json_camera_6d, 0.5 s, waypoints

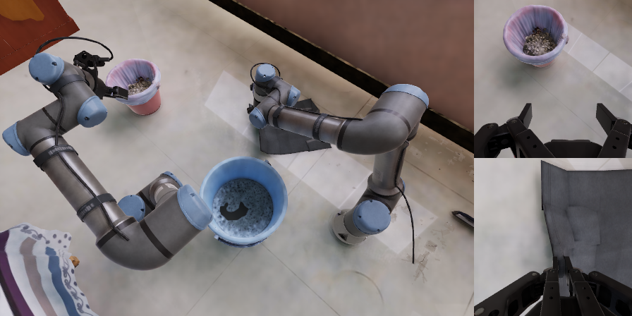R 113 -196 1208, 1 44 90, 99 -10 3, 11. L -453 -225 892, 4 -3 100, 100 2 -4, 88. Camera 1126, -1 -43 -90
{"right": {"position": [0.113, -0.196, 1.208], "rotation": [-0.105, -0.894, 0.435, 0.994, -0.100, 0.035], "gripper": 0.011}, "left": {"position": [-0.453, -0.225, 0.892], "rotation": [0.019, -0.999, -0.030, 0.999, 0.021, -0.038], "gripper": 0.088}}

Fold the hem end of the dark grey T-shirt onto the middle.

{"right": {"position": [0.225, -0.226, 1.174], "rotation": [-0.114, -0.895, 0.431, 0.958, 0.016, 0.287], "gripper": 0.000}, "left": {"position": [-0.453, -0.225, 0.892], "rotation": [0.019, -0.999, -0.030, 0.999, 0.021, -0.038], "gripper": 0.088}}
